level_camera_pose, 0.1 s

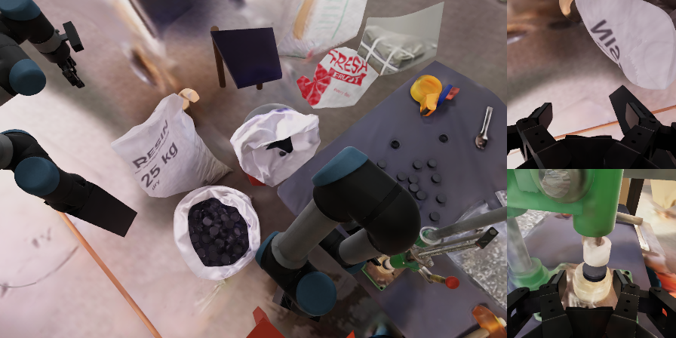R 434 1146 116, 67 40 -63, -68 -3 -74, 54. L -579 905 666, 0 100 3, 45 2 -89, 85. Camera 1219, 0 94 35, 100 0 0
R608787279567540437432497426054 L355726417500600503545502411085

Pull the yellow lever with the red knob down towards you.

R605782283565550443439490422054
